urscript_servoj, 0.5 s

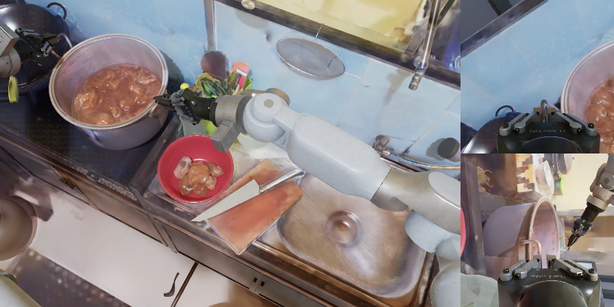R joints -5 85 -50 68 -26 11 -18, 571 307 245, 29 89 -35, 18 31 93, 9. L joints 2 -25 42 -44 -39 1 36, 729 603 250, 82 -14 -55, -45 -76 -47, 8. Camera 81 74 1007, 44 5 -90, 12 -99 0
servoj([-0.0827, 1.4762, -0.8656, 1.1948, -0.4566, 0.1892, -0.3089]) # right
rq_move(232) # right
servoj([0.0302, -0.4391, 0.7248, -0.7671, -0.6811, 0.0249, 0.6349]) # left
rq_move(234) # left

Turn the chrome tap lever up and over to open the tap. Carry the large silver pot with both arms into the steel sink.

servoj([-0.0555, 1.3379, -0.8217, 1.5403, -0.3990, 0.0290, -0.4409]) # right
rq_move(255) # right
servoj([0.0297, -0.1796, 0.7106, -1.1771, -0.7489, 0.1773, 0.5680]) # left
rq_move(255) # left
